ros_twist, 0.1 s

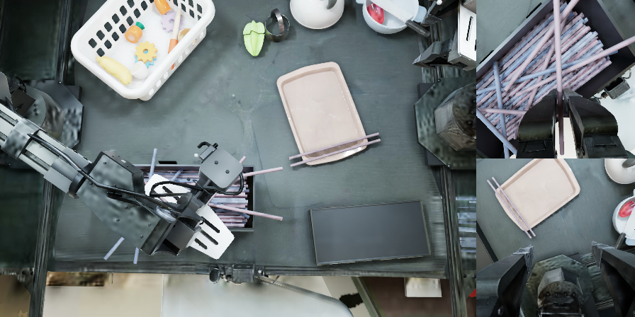R 54 -279 278, 10 34 -94, 96 -27 0, 62. L -203 76 173, 19 -13 -97, -61 -79 -2, 4. Camera -250 -8 838, 21 3 -98, 1 -100 -3

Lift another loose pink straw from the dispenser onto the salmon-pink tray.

right_twist: {linear: {x: 0.000, y: 0.000, z: 0.000}, angular: {x: 0.00, y: 0.00, z: 0.00}}
right_gripper: {position: 0.062}
left_twist: {linear: {x: -0.002, y: 0.001, z: 0.078}, angular: {x: 0.00, y: 0.00, z: 0.00}}
left_gripper: {position: 0.000}
